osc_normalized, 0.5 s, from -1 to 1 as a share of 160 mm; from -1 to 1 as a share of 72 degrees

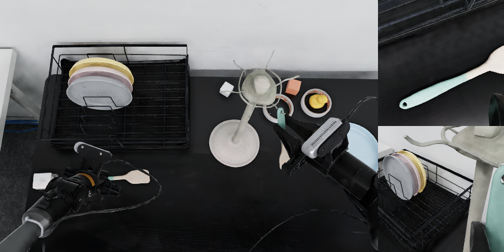R 391 -224 361, 72 64 -29, 66 -75 -2, 22. L 337 189 132, 34 -12 -93, -37 -93 -1, 0. Camera 159 -31 1052, 32 0 -95, -1 -100 0

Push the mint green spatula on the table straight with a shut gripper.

[0.000, -0.001, -0.009, -0.002, 0.002, -0.001, 0.16, 0.000, 0.000, 0.000, 0.000, 0.000, 0.000, 1.00]
